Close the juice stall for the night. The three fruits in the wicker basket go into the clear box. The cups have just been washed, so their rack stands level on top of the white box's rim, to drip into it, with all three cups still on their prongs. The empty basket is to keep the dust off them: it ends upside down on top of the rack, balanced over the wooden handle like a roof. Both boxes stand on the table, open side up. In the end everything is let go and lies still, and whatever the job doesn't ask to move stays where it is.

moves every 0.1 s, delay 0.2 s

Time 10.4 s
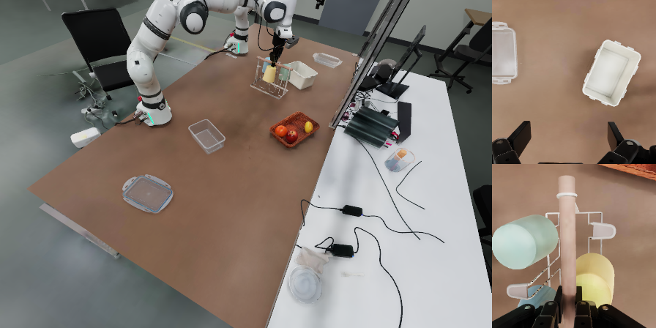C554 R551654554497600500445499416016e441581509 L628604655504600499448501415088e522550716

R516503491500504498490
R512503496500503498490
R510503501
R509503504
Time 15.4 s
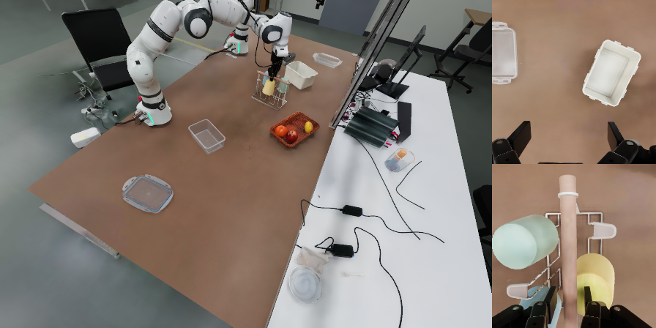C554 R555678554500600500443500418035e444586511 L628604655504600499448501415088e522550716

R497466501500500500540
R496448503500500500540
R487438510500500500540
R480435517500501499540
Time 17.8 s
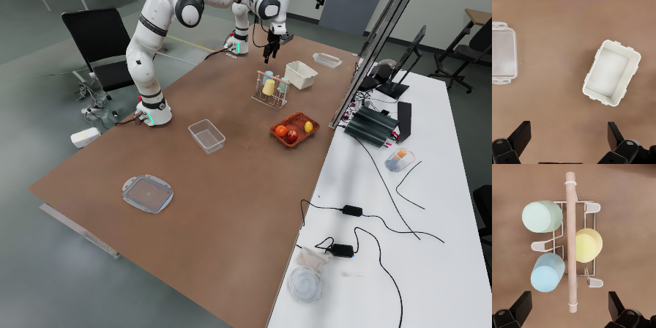C554 R546653560499600500442500418088e436576511 L628604655504600499448501415088e522550716

R501501499
hold
hold
hold
hold
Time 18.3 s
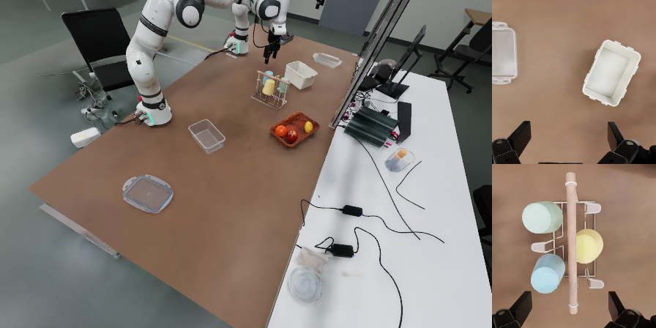C554 R546653560499600500442500418088e437576511 L628604655504600499448501415088e522550716

hold
R505502489499499499500e501499496
R518508463498496498500e504500488
R534516424496493497500e510501476
R547525381495488496500e514502462
R536523402497490497500e511501467
R533527382496488498500e510500461
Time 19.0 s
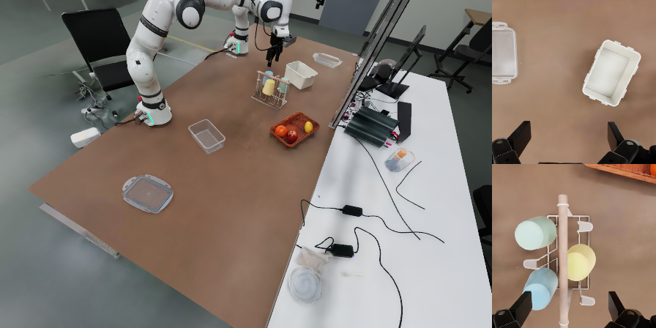C554 R550654553501600497444498417088e438577510 L628604655504600499448501415088e522550716

R527528368493485498500e508499457
R516521402494487498500e503497468
R511523390494486499500e502498463
R504523388494485500500e500497462
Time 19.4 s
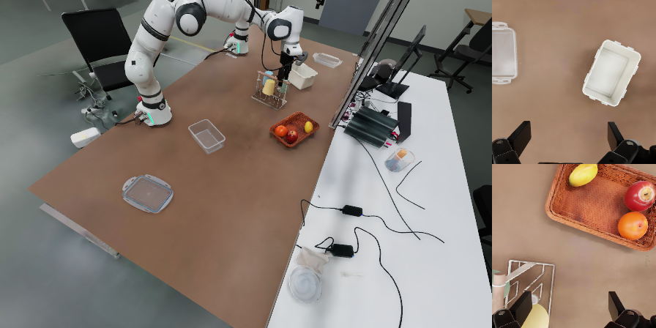C554 R565662509505599489453493412088e443579497 L628604655504600499448501415088e522550716

R499522391494485501500e499498463
R495518415496488501500e498497470
R494512453498492501500e497497482
R495506486499494501500
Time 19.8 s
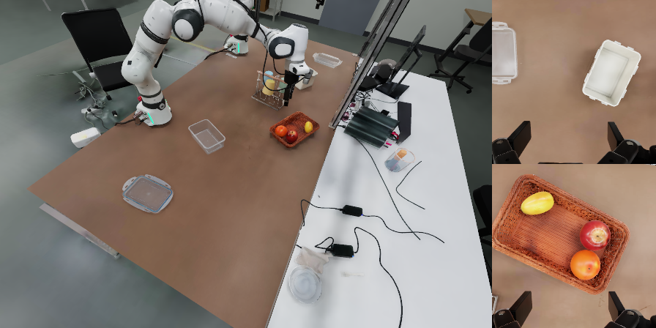C554 R568668474507598483464486408088e444579486 L628604655504600499448501415088e522550716

R496502506500495500500
R497501511500496500500
R496501508501497500500
R496501504
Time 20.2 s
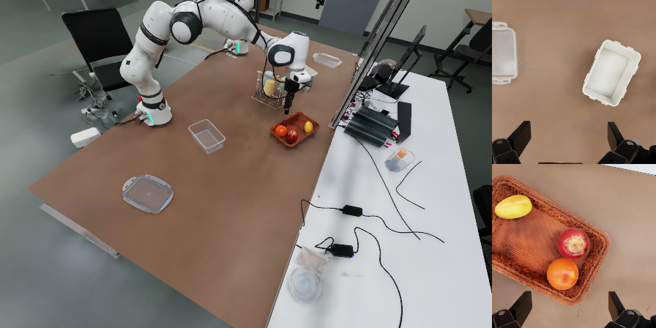C554 R567670465507598481467484407088e444580482 L628604655504600499448501415088e522550716

R496501501
R496500500
R496498500
R496497500
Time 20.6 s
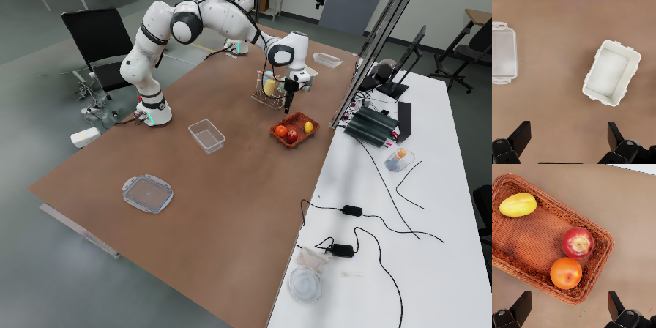C554 R567671466507598481469484406088e444580483 L628604655504600499448501415088e522550716

R497497500
R498498500
hold
hold
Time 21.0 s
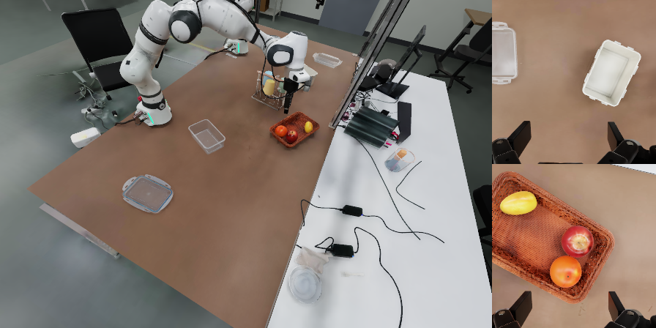C554 R566671466507598482470485406088e444579482 L628604655504600499448501415088e522550716

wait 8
L498503492e502501498
L493511470e506503492
L482523438499501501500e511506482
L468537402499501502500e516511470
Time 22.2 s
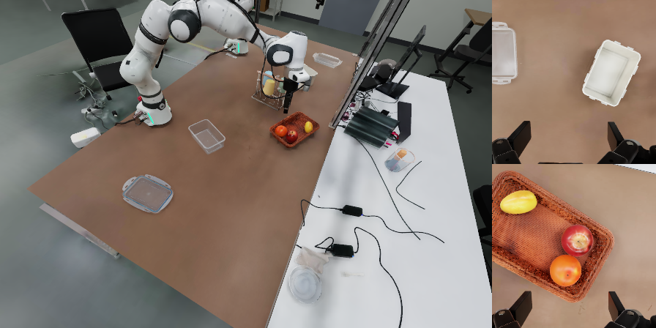C554 R566670466507598482470485406088e443578482 L627605654504600499447501415088e522550715

L449552371499501503500e518516456
L460542400e515514463
L446547392500501502500e512518455
L429550386500500502500e506522448
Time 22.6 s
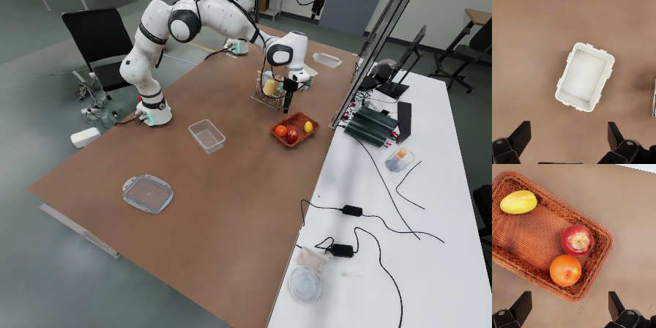C554 R566670466507598482470485406088e443578482 L615615627502600498446499416088e524552708

L446536414e503517459
L422544403501500501500e496522451
L406549402501501500500e489525447
L429537427e490520459
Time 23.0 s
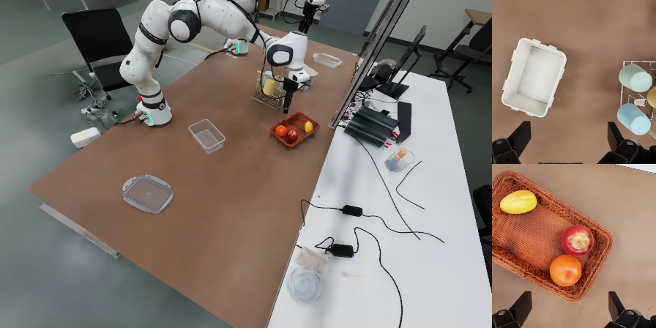C554 R566671466507598482470485406088e443578482 L594630596499600498444498417088e525557695

L416542428e483522457
L416541437501500499500e480522460
L418538445e478521463
L435529458e481518471
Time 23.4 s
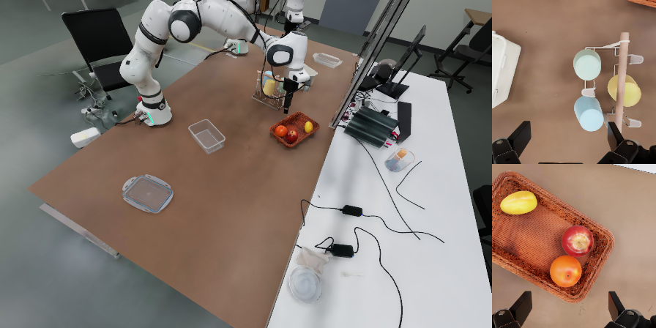C554 R566671466508598482470485406088e443578482 L565644572498600499442498418088e521563683

L466516474e489513481
L493504488
L509497495
L511495498
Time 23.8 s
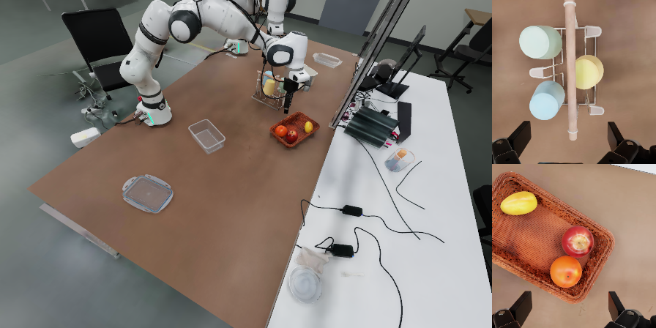C554 R567671466508598482470485406088e443578482 L543653561499600501441500419088e515567675

L507496498
L503497498
L501498498
hold
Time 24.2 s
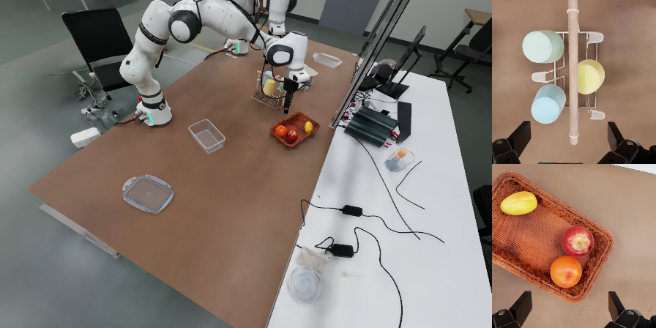C554 R567671466508598482470485406088e443578482 L546653560500600500442500418088e515567675

hold
hold
hold
hold
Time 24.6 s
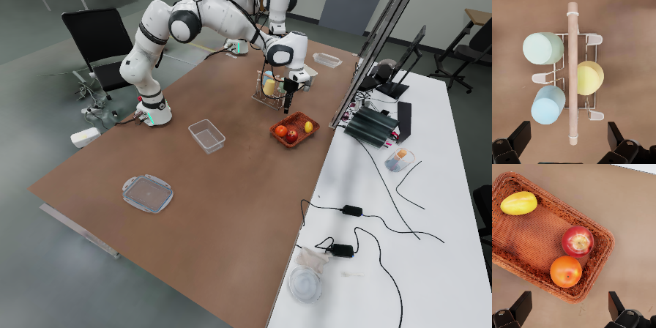C554 R567671466508598482470485406088e443578482 L546652560500600499442499418088e515567675

hold
hold
hold
hold
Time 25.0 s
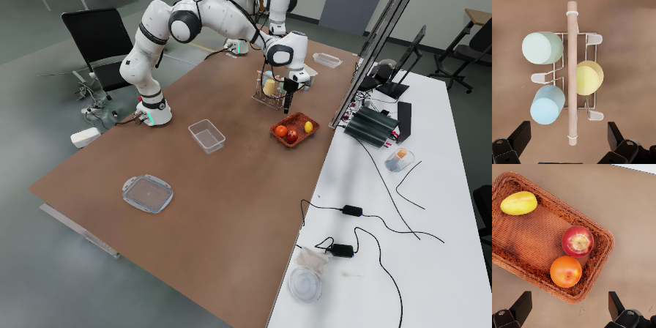C554 R566671466508598482470485406088e443578482 L546652560499600499443499418088e515568675

L502504499500500500460
L504508497500500500460
L511518492500500500460
L517527487500501500466
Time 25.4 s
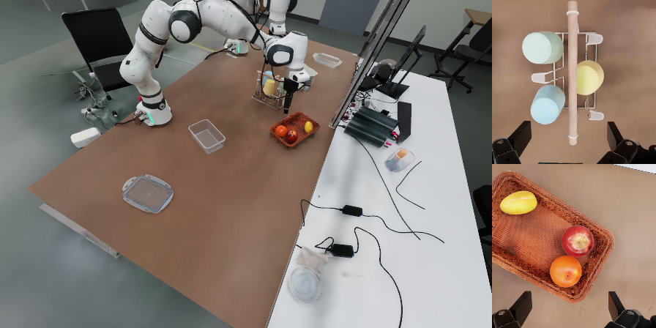C554 R566671466507598482470485406088e443578482 L546653560499600500443499418079e516568674

L521535482499501500482
L523539479499502500491
L519539481
L514537483498503499500
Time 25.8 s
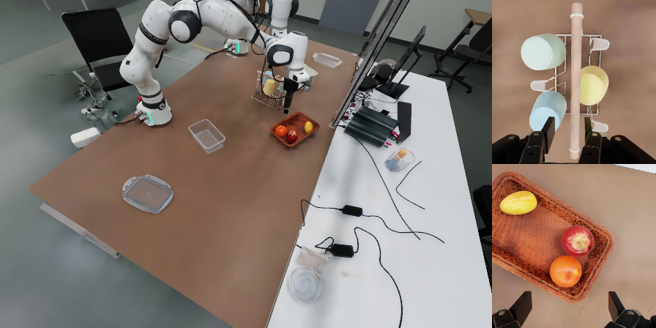C554 R566671466507598482470485406088e443578482 L550660558499600501444501417037e517572671

L508532487498503499500
L504528491498503499500
L502520494498503499500
L502514496498503499500
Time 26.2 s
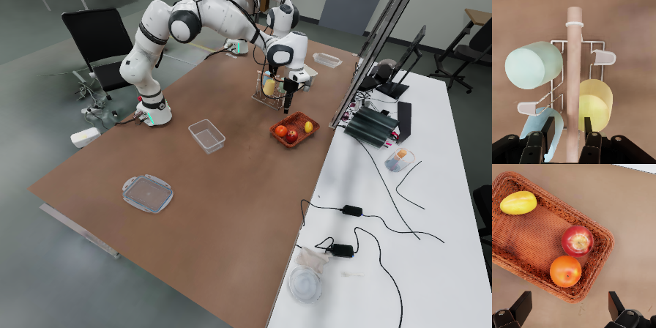C554 R566671466507598482470485406088e443578482 L554671555499600502445501417037e520578666

L502507497498503499500
L502502498498503499500
L502500498498503499500
L502500498498503499500
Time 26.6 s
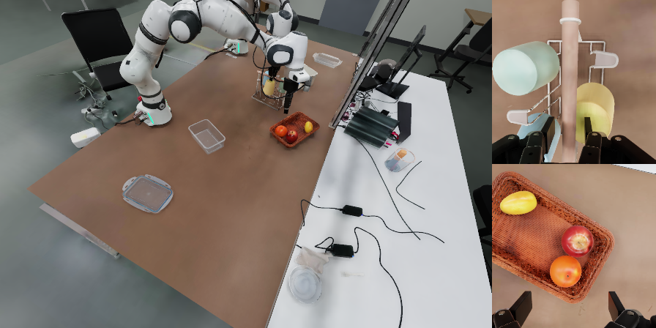C554 R566671466507598482470485406088e443578482 L554676554499600502445501417037e520580664

L502500499498503499500
L501500499498503499500
L501500500498503500462
L500501502499502500462
L499501503500501500463
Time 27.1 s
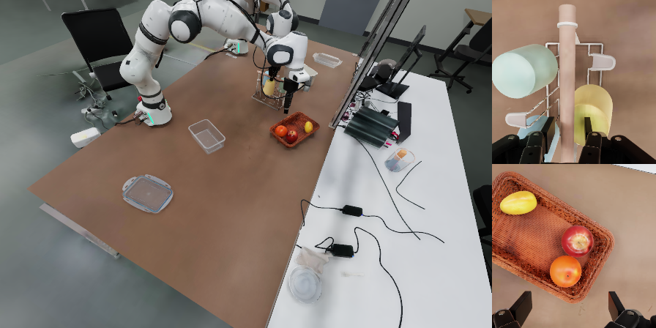C554 R566671466507598482470485406088e443578482 L554676553500600500443500418037e520581664

L499500504500500500479
L498499504500500500484
L498499504500500500484
L498499504500500500484
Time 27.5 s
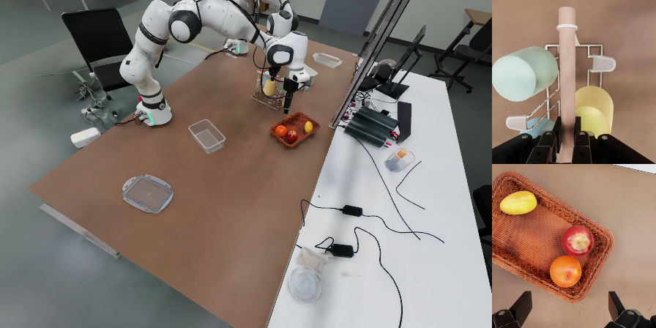C554 R566671466507598482470485406088e443578482 L555676553500600500442500418016e520580664

L498499504
L498499503
L499499503
hold
